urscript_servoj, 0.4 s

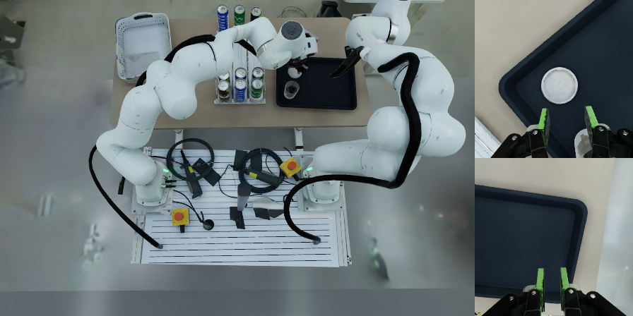R joints 7 -19 -18 -135 -7 118 -10, 438 -504 153, 0 0 -100, 8 -100 0, 19. L joints -41 41 -22 -75 21 130 -29, 450 -266 82, 20 -24 -95, -63 -77 6, 50. Camera -242 6 1151, 24 0 -97, -1 -100 0
servoj([0.1193, -0.3244, -0.3158, -2.3644, -0.1239, 2.0563, -0.1702]) # right
rq_move(197) # right
servoj([-0.7157, 0.7130, -0.3896, -1.3007, 0.3697, 2.2726, -0.5045]) # left
rq_move(105) # left

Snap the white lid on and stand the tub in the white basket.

rq_move(196) # right
servoj([-0.7265, 0.7664, -0.3843, -1.2369, 0.3932, 2.2557, -0.4361]) # left
rq_move(0) # left
